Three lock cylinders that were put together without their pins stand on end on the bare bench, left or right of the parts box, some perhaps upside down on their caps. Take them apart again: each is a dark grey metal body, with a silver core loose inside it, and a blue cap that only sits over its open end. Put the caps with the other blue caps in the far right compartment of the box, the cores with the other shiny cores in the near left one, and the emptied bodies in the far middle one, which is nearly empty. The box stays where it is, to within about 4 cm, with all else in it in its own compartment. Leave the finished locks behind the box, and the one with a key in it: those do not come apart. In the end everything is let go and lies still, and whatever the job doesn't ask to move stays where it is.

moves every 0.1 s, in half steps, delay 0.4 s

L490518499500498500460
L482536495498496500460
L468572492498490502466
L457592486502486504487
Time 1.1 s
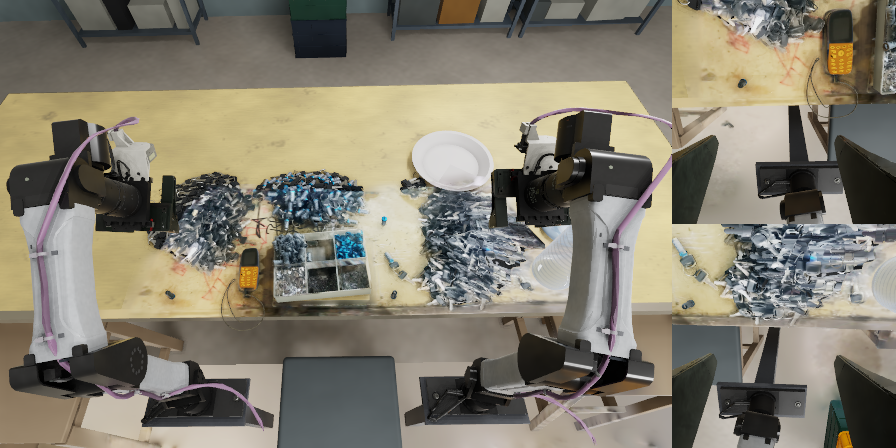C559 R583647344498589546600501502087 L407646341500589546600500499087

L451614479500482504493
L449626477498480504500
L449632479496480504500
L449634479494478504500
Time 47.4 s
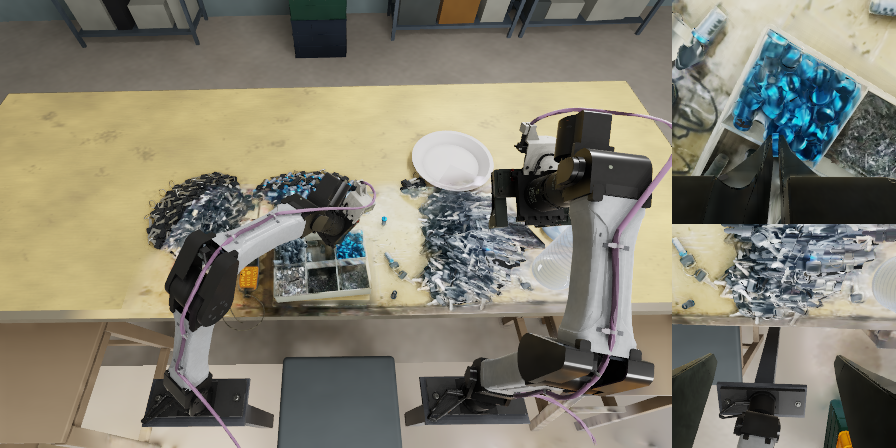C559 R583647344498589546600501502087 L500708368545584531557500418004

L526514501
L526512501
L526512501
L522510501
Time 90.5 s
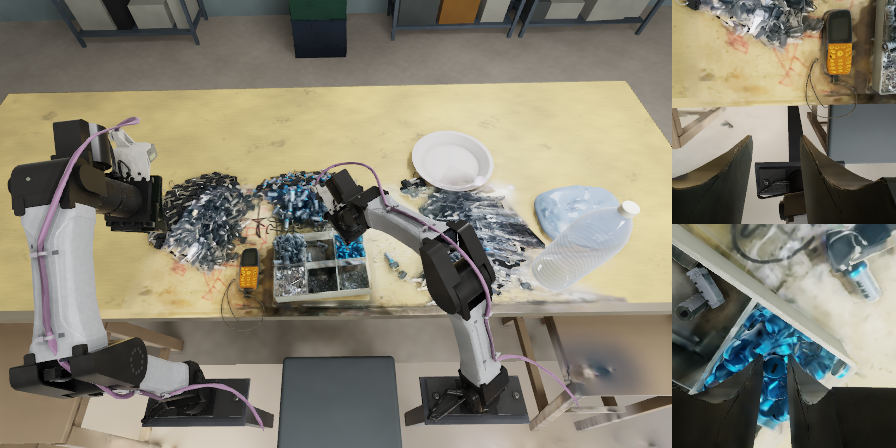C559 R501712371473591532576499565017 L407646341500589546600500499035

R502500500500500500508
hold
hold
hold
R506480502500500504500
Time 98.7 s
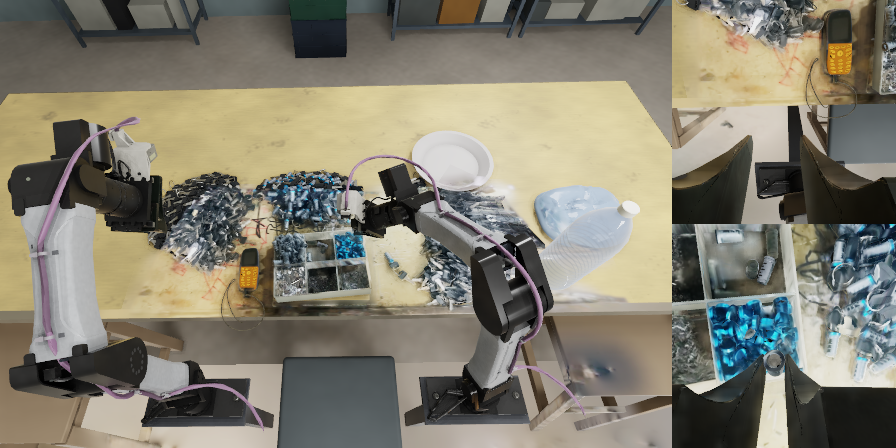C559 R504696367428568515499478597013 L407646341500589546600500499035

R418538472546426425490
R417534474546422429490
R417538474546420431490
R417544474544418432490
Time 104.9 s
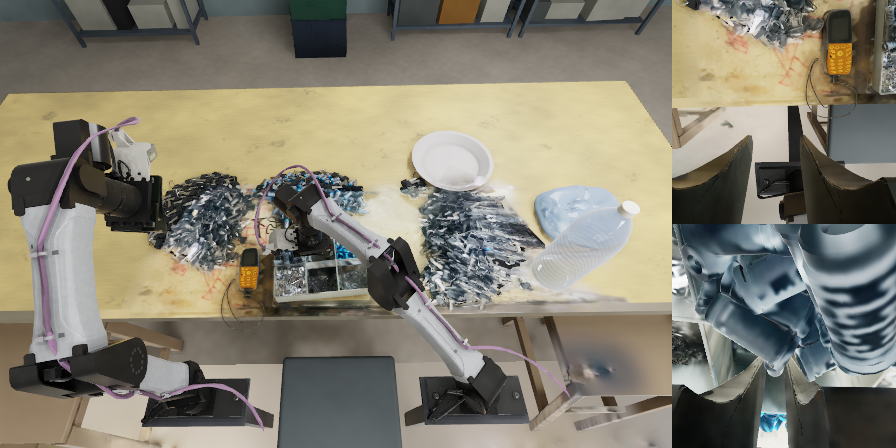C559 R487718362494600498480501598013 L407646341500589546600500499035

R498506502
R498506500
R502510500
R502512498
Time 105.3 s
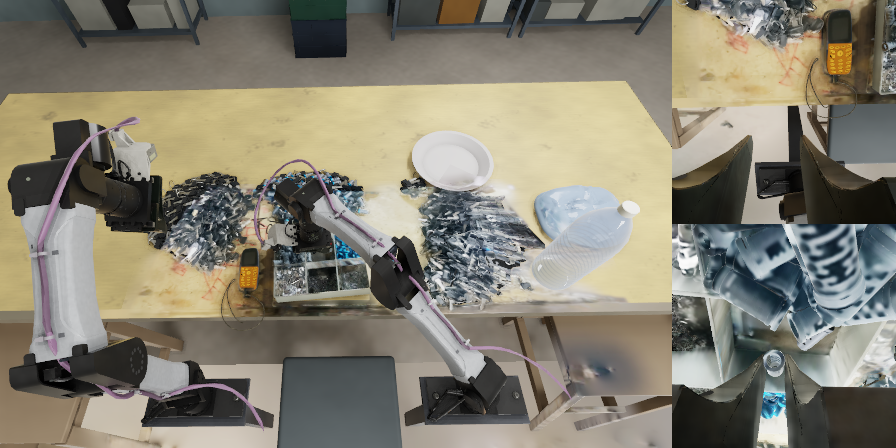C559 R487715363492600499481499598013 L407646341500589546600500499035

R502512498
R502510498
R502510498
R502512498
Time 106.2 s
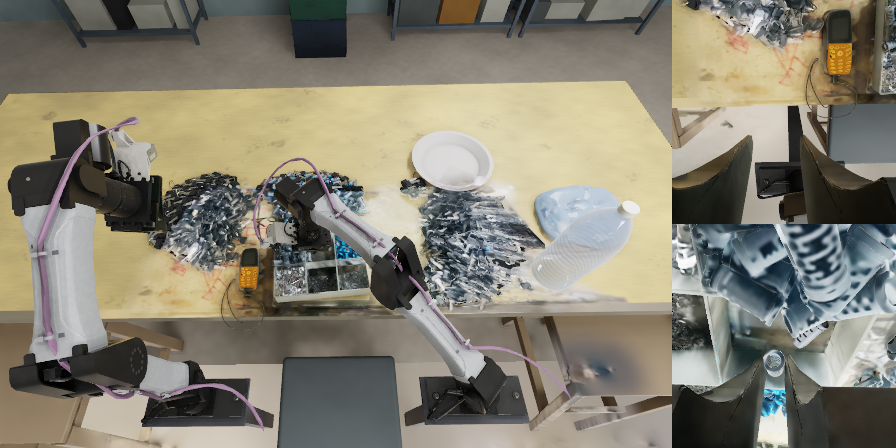C559 R486714364490600500481498598013 L407646341500589546600500499035

R502504498
R504504496
R502492498
R504482498
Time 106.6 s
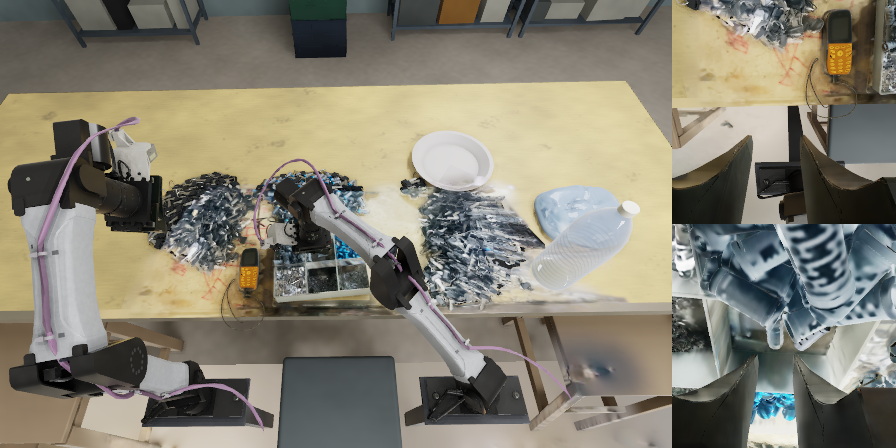C559 R486715363491600500481499598025 L407646341500589546600500499035

R500464502502502502500
R496454506506504506500
R506450506508514508510
R516448501509524510510
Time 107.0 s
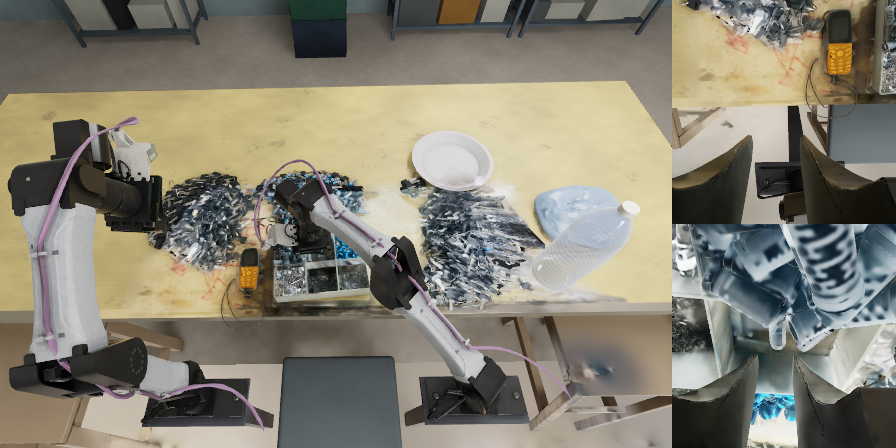C559 R487715363492600498481500598025 L407646341500589546600500499035

R540420496515544517506
R556380497523564527500
R578354494528582535500
R596354489528594537500
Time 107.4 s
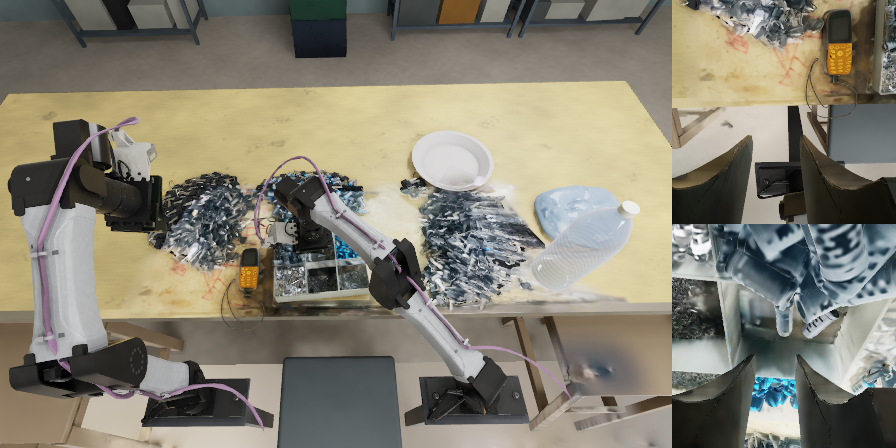C559 R488713362493600497483502599031 L407646341500589546600500499035

R601372485524600541500
R603386477520600543500
R599396473516596545500
R597402475516592545500
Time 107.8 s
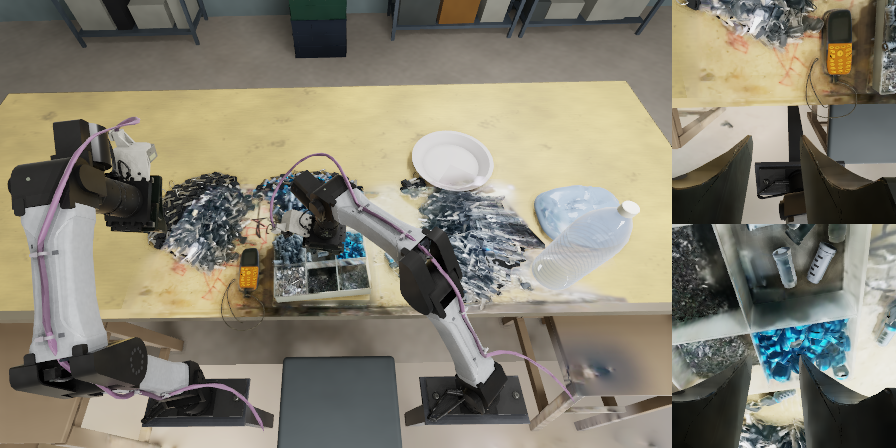C559 R497702360483598511513492599034 L407646341500589546600500499035

R583416480514578541500
R573430482514566537500
R555450487509546528500
R543462488507532520500
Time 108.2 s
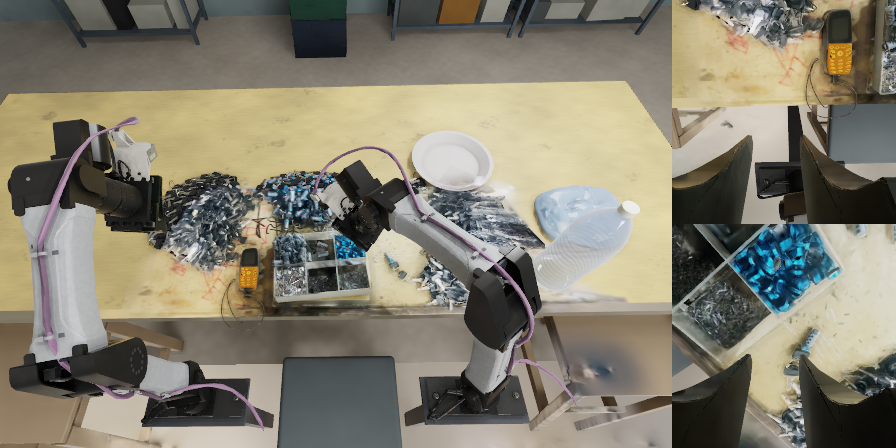C559 R513687356473591532560490580034 L407646341500589546600500499035

R524470495507518514500
R512474497507510510500
R504476502508506508500
R504476502508504506500
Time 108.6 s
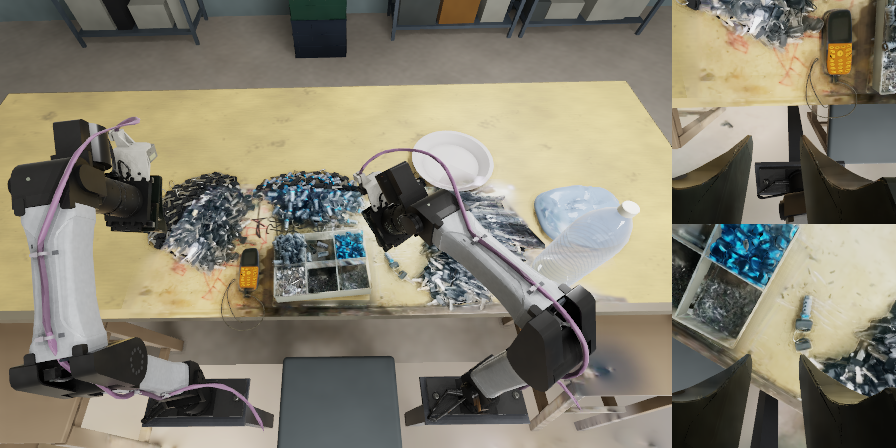C559 R524679353472585545582497557034 L407646341500589546600500499035

R506476502508504506500
R506474502508504506500
R504478502508504506500
R502486502506502504500
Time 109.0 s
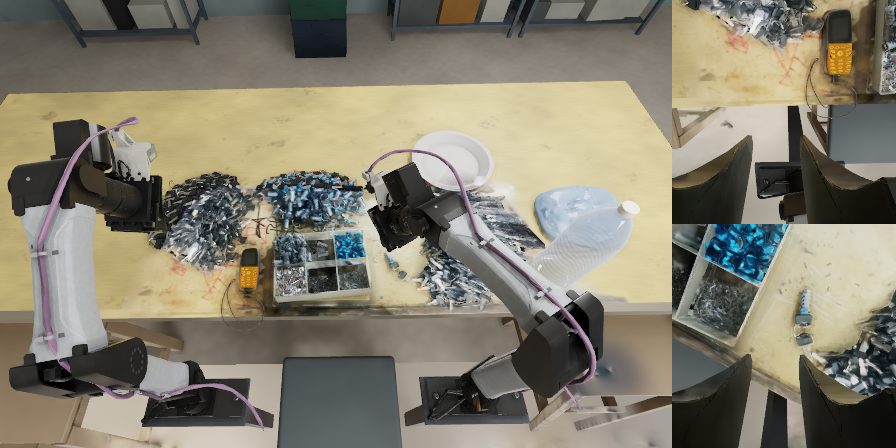C559 R526678353472585545585500553034 L407646341500589546600500499035

R502496500
hold
hold
hold
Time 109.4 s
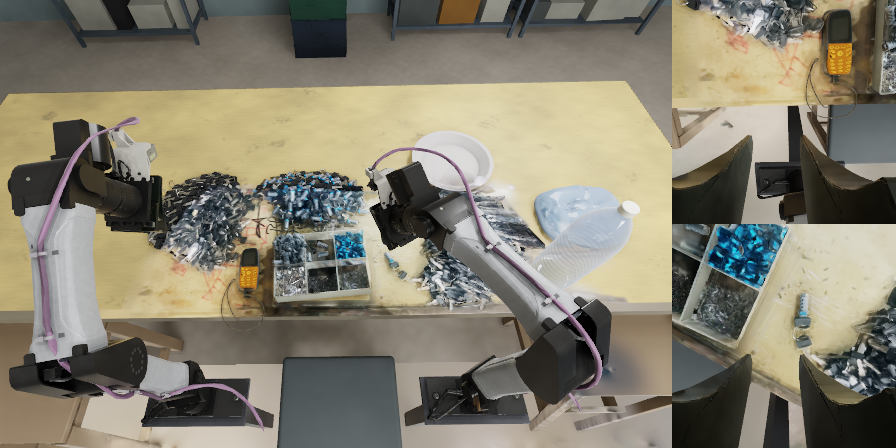C559 R526675353471582549586500552034 L407646341500589546600500499035

hold
hold
hold
hold
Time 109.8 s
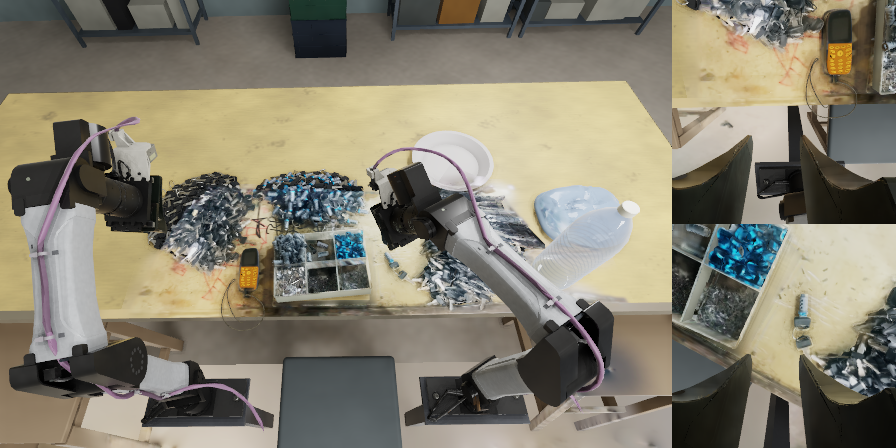C559 R526675353471582549586500551034 L407646341500589546600500499035

hold
hold
hold
hold
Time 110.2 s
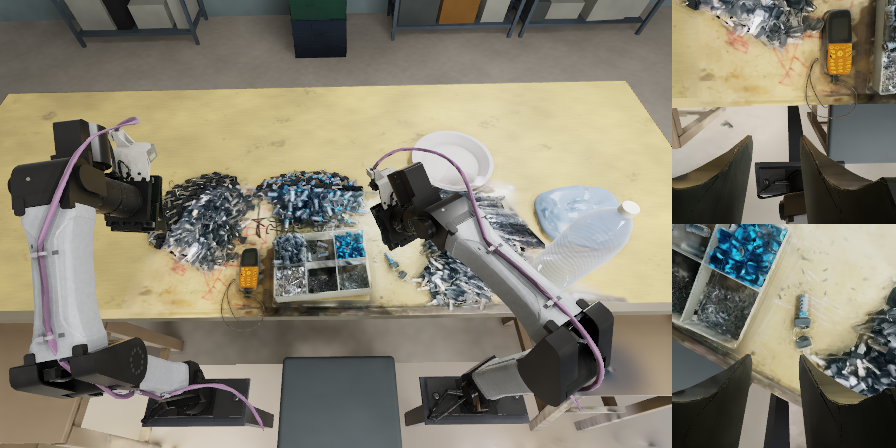C559 R526675353471582549586500551034 L407646341500589546600500499035

hold
hold
hold
hold
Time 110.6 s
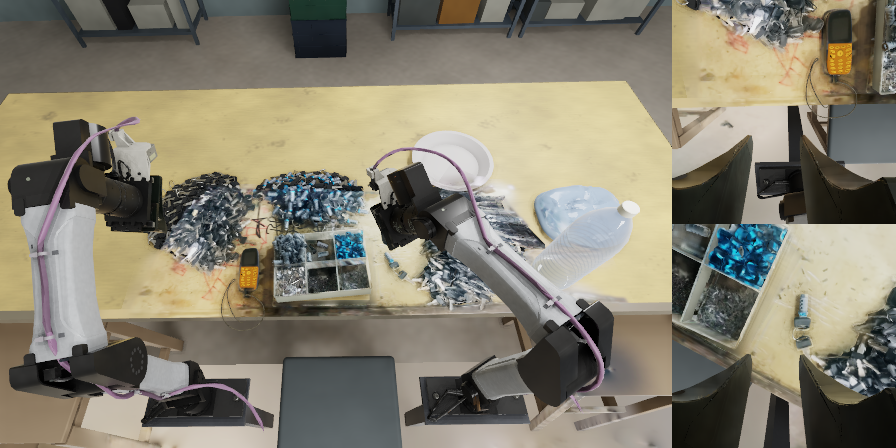C559 R526675353471582549586500551034 L407646341500589546600500499035

done
